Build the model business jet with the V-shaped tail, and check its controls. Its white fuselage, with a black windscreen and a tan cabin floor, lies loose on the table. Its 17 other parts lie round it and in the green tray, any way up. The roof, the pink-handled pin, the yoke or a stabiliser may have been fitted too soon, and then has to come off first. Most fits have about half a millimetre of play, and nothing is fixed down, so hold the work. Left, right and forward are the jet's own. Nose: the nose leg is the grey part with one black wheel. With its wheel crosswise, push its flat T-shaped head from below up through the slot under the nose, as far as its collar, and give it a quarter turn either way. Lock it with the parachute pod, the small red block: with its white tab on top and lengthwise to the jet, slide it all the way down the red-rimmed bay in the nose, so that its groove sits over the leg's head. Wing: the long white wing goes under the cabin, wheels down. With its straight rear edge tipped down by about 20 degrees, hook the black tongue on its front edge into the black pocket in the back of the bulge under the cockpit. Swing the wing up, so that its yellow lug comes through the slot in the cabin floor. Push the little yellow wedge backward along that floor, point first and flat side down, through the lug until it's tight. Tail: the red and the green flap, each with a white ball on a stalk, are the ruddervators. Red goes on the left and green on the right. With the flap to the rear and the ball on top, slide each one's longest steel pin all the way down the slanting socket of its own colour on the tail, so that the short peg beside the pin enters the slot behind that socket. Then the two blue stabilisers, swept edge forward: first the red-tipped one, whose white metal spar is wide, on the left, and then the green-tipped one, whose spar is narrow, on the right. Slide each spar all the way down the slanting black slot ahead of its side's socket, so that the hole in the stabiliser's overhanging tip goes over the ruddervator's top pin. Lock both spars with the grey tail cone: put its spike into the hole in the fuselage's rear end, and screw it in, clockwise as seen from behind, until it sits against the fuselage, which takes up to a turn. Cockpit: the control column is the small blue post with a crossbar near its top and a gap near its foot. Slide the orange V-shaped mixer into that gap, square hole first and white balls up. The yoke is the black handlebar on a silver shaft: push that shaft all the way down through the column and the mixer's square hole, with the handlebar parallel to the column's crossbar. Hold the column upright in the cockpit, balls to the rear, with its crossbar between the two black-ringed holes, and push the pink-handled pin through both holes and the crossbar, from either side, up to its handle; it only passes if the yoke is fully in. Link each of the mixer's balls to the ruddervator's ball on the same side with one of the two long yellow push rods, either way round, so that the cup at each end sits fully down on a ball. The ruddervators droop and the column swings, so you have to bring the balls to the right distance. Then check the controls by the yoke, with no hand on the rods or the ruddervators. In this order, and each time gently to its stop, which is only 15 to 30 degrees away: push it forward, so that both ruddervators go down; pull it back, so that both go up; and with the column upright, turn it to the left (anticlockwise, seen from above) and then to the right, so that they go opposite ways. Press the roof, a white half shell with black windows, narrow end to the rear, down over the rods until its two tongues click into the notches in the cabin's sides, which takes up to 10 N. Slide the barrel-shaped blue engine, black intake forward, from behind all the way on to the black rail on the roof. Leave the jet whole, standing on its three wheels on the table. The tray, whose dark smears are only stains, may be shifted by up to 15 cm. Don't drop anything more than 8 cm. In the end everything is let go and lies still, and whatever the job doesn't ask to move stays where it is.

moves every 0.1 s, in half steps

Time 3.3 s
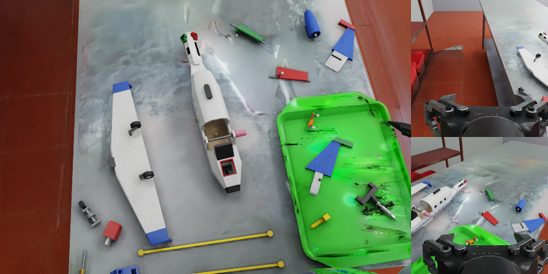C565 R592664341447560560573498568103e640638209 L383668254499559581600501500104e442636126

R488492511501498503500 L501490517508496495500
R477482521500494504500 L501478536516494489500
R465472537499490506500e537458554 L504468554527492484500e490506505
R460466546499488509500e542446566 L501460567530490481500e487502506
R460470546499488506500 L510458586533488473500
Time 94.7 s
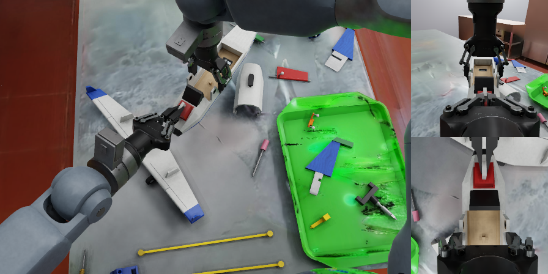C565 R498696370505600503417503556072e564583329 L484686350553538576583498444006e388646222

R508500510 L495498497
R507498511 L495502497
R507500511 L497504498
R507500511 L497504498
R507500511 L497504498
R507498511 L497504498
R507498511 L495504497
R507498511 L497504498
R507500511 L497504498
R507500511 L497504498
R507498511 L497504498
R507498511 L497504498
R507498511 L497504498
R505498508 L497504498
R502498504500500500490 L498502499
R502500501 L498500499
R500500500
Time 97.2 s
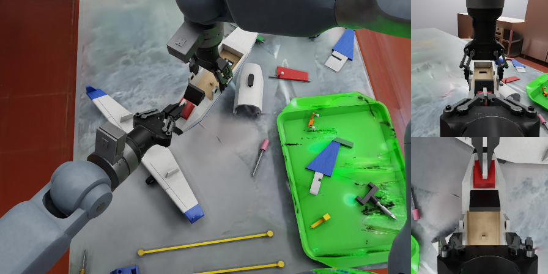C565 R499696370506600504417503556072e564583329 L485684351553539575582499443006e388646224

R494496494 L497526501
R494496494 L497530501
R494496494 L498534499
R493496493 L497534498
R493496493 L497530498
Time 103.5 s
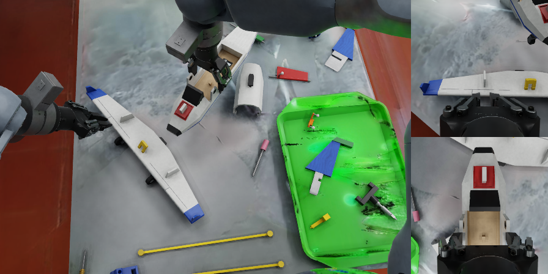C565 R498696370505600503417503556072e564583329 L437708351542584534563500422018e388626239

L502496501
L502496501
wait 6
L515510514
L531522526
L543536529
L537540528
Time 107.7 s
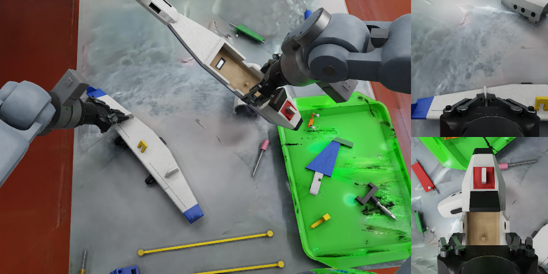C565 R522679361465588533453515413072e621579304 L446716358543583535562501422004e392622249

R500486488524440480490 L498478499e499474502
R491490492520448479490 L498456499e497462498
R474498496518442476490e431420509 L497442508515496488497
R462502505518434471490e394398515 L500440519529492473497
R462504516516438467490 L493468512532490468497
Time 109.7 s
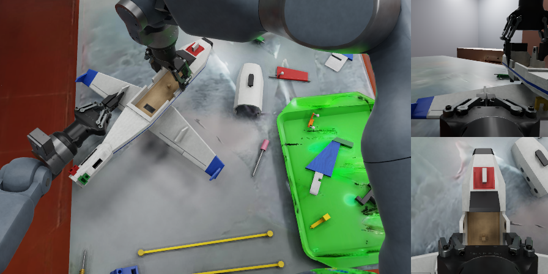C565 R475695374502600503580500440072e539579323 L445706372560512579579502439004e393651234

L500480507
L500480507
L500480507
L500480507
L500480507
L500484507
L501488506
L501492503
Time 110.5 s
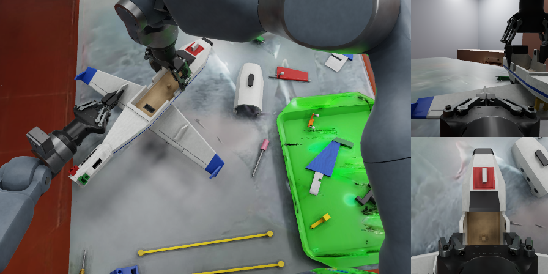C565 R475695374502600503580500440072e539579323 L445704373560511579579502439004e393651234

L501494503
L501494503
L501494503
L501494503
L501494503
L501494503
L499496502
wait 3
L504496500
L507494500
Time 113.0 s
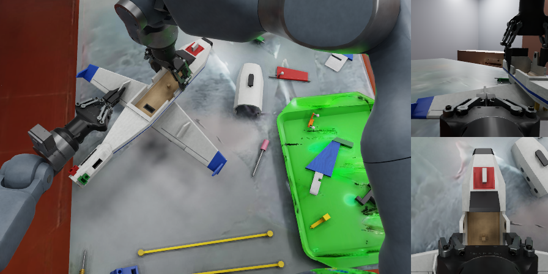C565 R475695374502600503580500440072e539579323 L447703374560511579579502439004e393650235

L512498515
L507498511495498504497
L503494507492498509497
L502490501489500510497
L502492501486500510497
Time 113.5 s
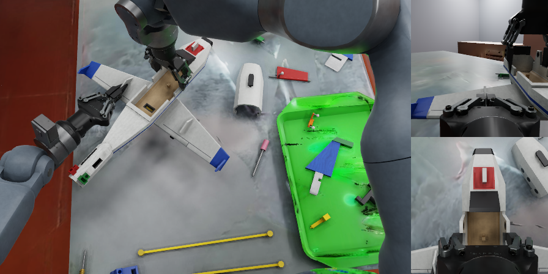C565 R475695374502600503580500440072e539579323 L448702376559519578580503440004e392647235

L502490501486500510497
L502490501486500510497
L500492500486500510497
L502492501486500510497
L502492501486500510497e496486500
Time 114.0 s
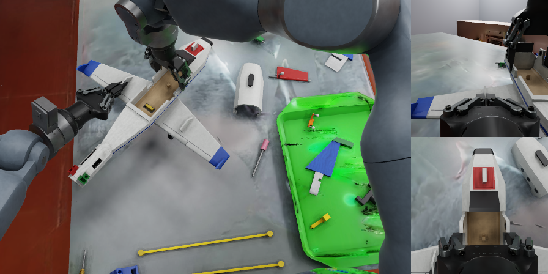C565 R475695374502600503580500440072e539579323 L448700375556535575579502439004e390640236

L502490501488500511497e496486502
L500492500488500511497
L500492500486500510497
L502492501488500509497
L501494503490500508497
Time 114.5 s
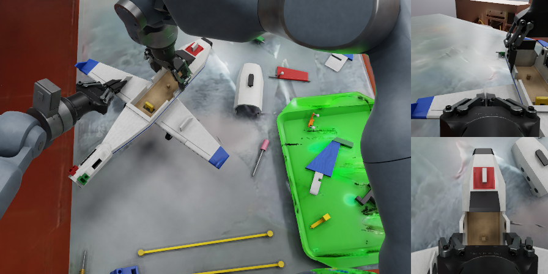C565 R475695374502600503580500440072e539579323 L448699375552549570579502439004e389636237

L502496504495500504497
hold
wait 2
R502508501 L500508500
R500514500 L500516500
R500526500499500497490 L500528500
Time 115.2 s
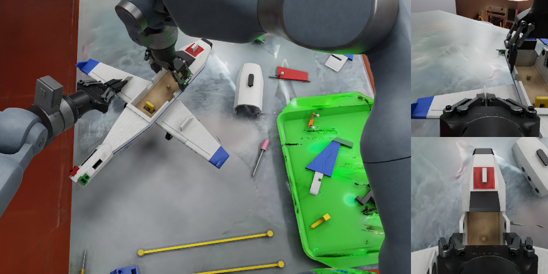C565 R475696374503600503580500440072e539580323 L448700375552550569579502439004e389636238

R500532500e509540520 L500534500
R500534500e517546522 L498536499
R499534497 L498534499
R500530500 L498530499
R500526500 L497526501
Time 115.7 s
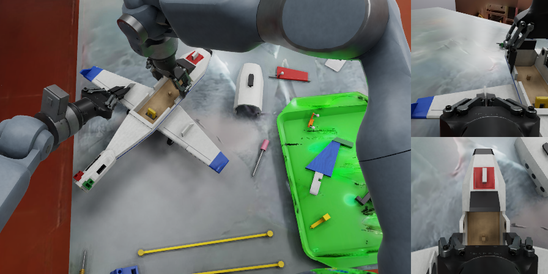C565 R475704374503600503580499440072e540588326 L448708375552550569579502439004e391639240

R500520500e511530512 L499520502
R500516500e513532513 L500518500e506518499
R499512497 L498514499e505518496
R500508500 L498510499
R500506500 L497506501
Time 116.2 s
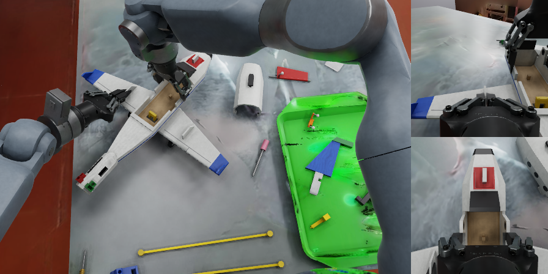C565 R475707374504600503580499440072e541592328 L448711375552550569579502439004e392641240

R500506500e509520508 L497506501
R500504500e509518508 L497504501
R499502497
hold
hold
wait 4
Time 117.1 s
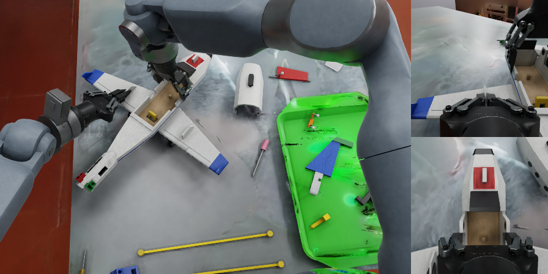C565 R475707374503600503580499440072e543594329 L448711376552550569579502439004e392642240

R500502500498500499514 L500502500500500500514
R500502500498500499511 L500502500500500500511
R498502499500500500510 L500502500500500500509
R498504496 L502502497
R499504494 L502502497
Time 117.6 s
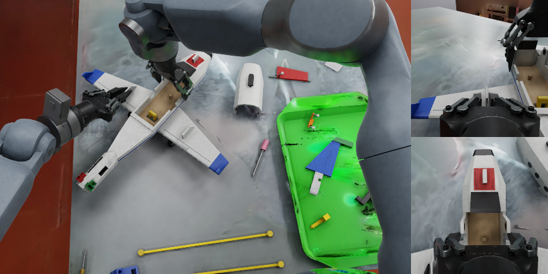C565 R475707374504600503580499439082e543594329 L448711376552550570579503439014e391641238

R500504496 L504502498
R500504496 L504502498
R499492497 L491492480
R498480496 L479480466
R498468496 L473444434
R499466494 L481410408
R503468488493506512500 L487420377501502498511
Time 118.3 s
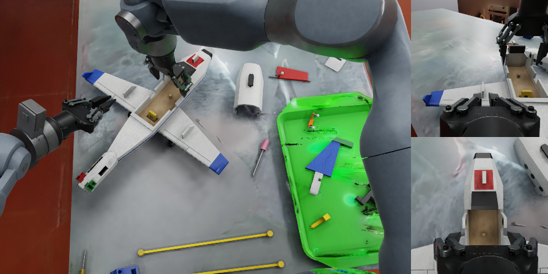C565 R474700373502600501579499439082e546591329 L440699361551550570580503440016e385635223

R505470480488514523500 L498448351498504499511e476472353
R513480482488518528500 L501494338497504498524e489478350
R508490472487516529500e593510513 L502516337498504499519
R510494469484518530500e598520509 L505546374497504498523
R512496470482520533500 L509556416497502498514
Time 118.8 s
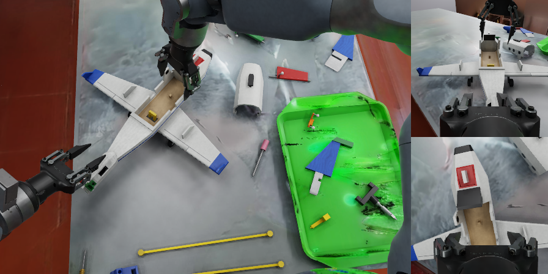C565 R477695370474596492566511426082e569592331 L436700328551550570580503439046e383627193

R519492469479532538500 L511546452497502498511
R529488469474542545500 L502532466498500499505
R536486468475544548500 L502512485
R534488464475544548500 L503510488
R535488463475548548500 L505502496
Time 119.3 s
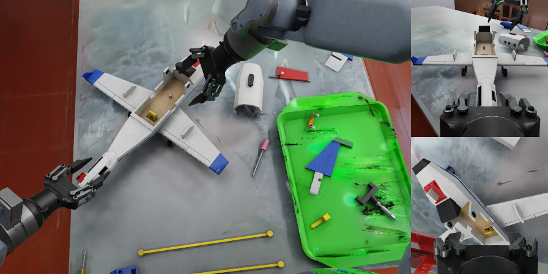C565 R484690366433574494524514404082e604602323 L436705323551550570580503439054e383627190

R539488460476552551500e632550427 L505502496
R553492464474558542489e620540417 L505502496
R563498466469560535489 L505502496
R565498472469560530484 L505502496
R562498475471560527489 L502502497
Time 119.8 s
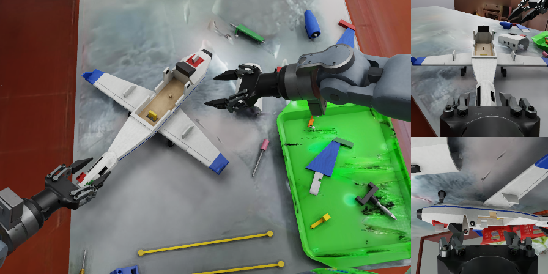C565 R501687363416548525467490406068e632612302 L437705322552550570579502439054e383627190

R565498475473562525485 L502502497
R569500472471564524489
R578514457462564519485
R587522448456564515489
R586526445456560510485
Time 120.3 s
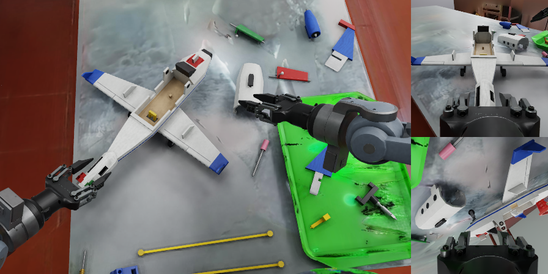C565 R523690357434548558425457450047e645613281 L437705322552550569579502439054e383627190

R582524447457558509489
R583526446456558506485
R585526442455558505489
R580524425447552502491
R577526409440548503495
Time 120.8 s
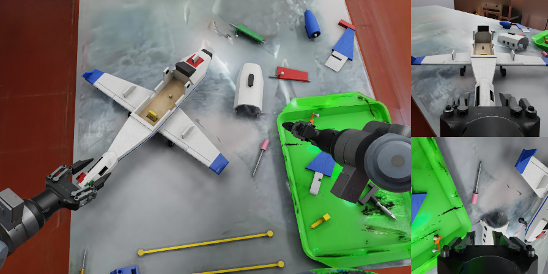C565 R546698340465575556417447518029e650613265 L437705322552550569579502439054e383627190

R570524407442544502500
R570526407443540500500
R569528408442538499500
R572528410443540497500
R560522426452532498500e502514473
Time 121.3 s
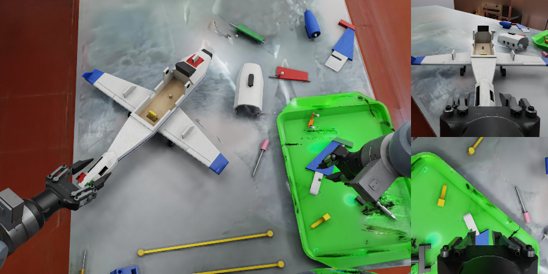C565 R564704316480596520433472569027e652614254 L437705322552550569579502439054e383627190

R542518439461522499500e502512478
R531516442465516499500
R530516441467516501500
R526514450473514502500
R525512456476512501500
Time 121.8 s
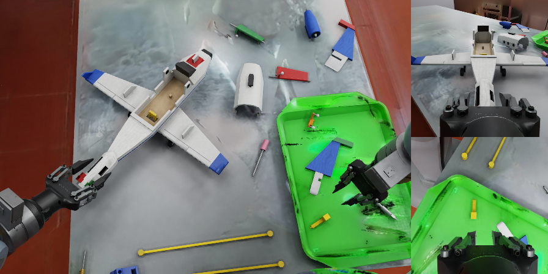C565 R571707302479598495445493583027e652616250 L437705322552550569579502439054e383627190

R515508469484506499500
R510508480489504498500e500482504
R504506486493502500500e500484507
R504504493
R500502496
